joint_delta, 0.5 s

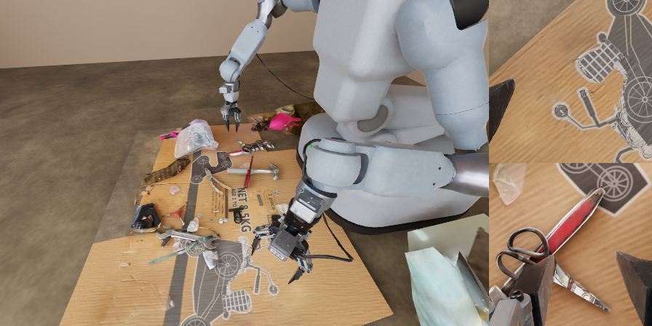R joints -1 18 -77 90 41 -26 -31, 336 -373 137, 3 21 -98, 84 -53 -9, 46. L joints 85 -61 -46 -120 -99 40 -73, 357 423 255, 40 20 -89, 69 -71 15, 101. Camera 457 643 796, -14 -74 -66, -98 18 0

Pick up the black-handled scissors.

R512549405307300927363499 L447767580574165138356500
